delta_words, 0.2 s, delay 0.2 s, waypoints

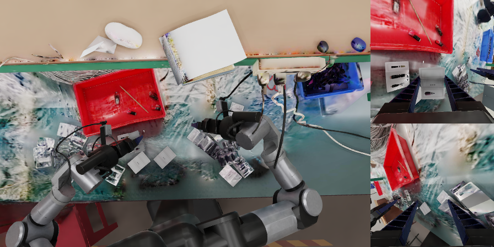R 60 962 63, -58 80 18, 80 60 -10, 79. L -212 966 12, 42 79 45, 81 -55 21, 61. Camera 1071, 0 100 8, 100 0 0

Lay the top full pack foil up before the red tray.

R right 24 down 4 away 10 tipaway 1 cw 2 tipright 5 open 1 L right 6 down 5 away 3 tipnear 1 tipleft 5 close 41
